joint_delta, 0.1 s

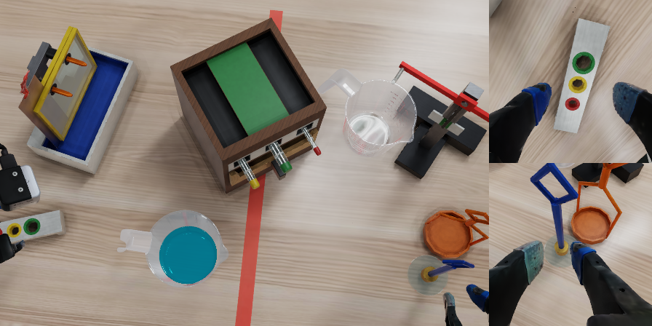R joints -34 42 1 80 23 25 18, 221 -259 90, 79 36 -50, 42 -91 1, 23. L joints -33 -67 70 69 -36 -40 20, 236 308 52, 13 -21 -97, -85 -53 0, 54. Camera 132 -12 818, 28 4 -96, 13 -99 0

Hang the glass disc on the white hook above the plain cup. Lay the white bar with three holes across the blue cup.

R520494493498498497490503 L502528507465521501480501
